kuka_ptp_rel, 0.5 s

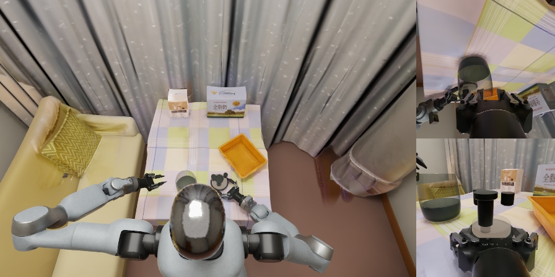R joints -67 44 -20 90 31 21 -6, 425 -89 22, 70 68 -22, 70 -71 0, 93. L joints 67 8 12 -117 131 8 -17, 383 223 166, 43 -65 -63, 89 43 17, 31. Camera -164 -28 1425, 54 1 -84, 1 -100 -1

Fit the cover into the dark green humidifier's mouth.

R: PTP_REL {A1 -0.54, A2 -3.88, A3 1.04, A4 7.26, A5 1.62, A6 -3.80, A7 1.87}
R: GRIP(64.6)
L: GRIP(32.2)
